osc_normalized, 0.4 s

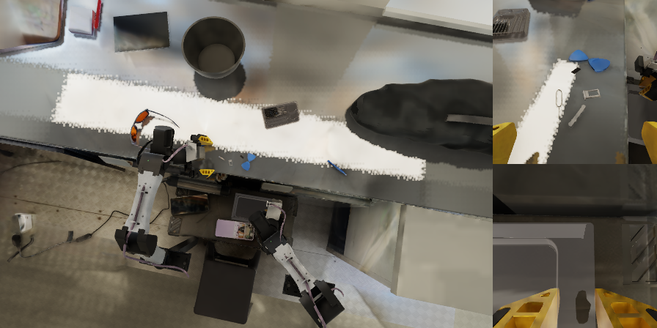R 280 -100 57, 51 -6 -86, 4 -100 9, 25. L 429 176 281, 23 -89 -38, -96 -27 5, 94. Camera 276 11 1315, 15 3 -99, 20 -98 0

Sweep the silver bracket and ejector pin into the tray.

[-0.025, 0.359, 0.433, -0.002, -0.005, 0.014, 0.51, 0.000, 0.000, 0.000, 0.000, 0.000, 0.000, -1.00]
